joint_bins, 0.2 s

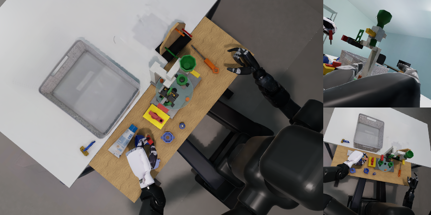R joints 16 -11 -9 -28 7 -8 -4, 320 -268 169, 60 70 38, 58 -71 40, 61, tips -31 85 163, -35 162 176, -32 94 110, -52 98 108, -68 101 103. L joints -79 75 -113 -33 -32 0 50, 388 169 198, 9 -80 -60, 92 -17 37, 14, tips -6 114 158, -5 155 166, 9 105 109, 27 109 111, 48 115 108. Camera 356 140 1351, 6 -8 -99, -81 -59 0

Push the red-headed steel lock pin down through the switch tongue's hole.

128 128 128 128 128 128 128 255 128 128 128 128 128 128 128 128 128 128 128 128 128 128 128 122 108 132 118 90 158 138 0 128 128 128 128 128 128 128 128 128 128 128 128 128 128 128
